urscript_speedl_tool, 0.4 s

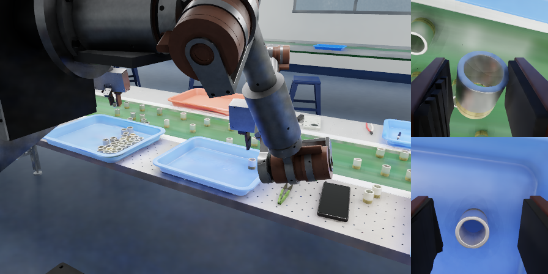R 155 403 942, 10 97 23, 91 0 -41, 36. L -373 384 1352, 6 97 23, -95 -1 30, 26. Camera 478, 0 37 93, 100 0 0

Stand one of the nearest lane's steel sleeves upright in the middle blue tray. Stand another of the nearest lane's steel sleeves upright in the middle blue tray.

speedl(in_tool([0.117, 0.028, 0.030, -0.03, 0.02, 0.17]), a=5) # right
rq_move(127) # right
speedl(in_tool([0.137, -0.253, -0.029, -0.07, 0.70, -0.78]), a=5) # left
rq_move(205) # left
